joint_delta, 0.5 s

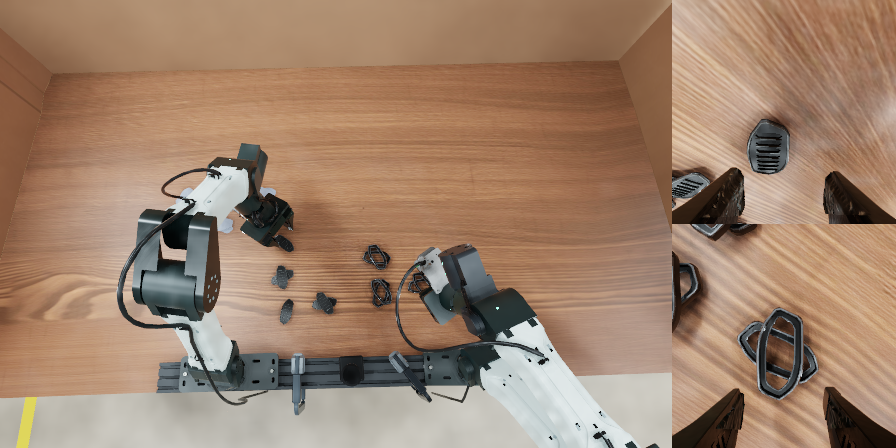R joints 23 47 24 -47 -3 -12, 155 -177 54, 30 20 -93, 56 -83 0, 46. L joints -9 113 69 -55 21 -60, 293 149 32, -19 -30 -94, 81 -59 3, 38. Camera 19 0 903, 32 3 -95, -2 -100 -4

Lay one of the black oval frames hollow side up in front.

R506502481506502510499 L499500497495489511499
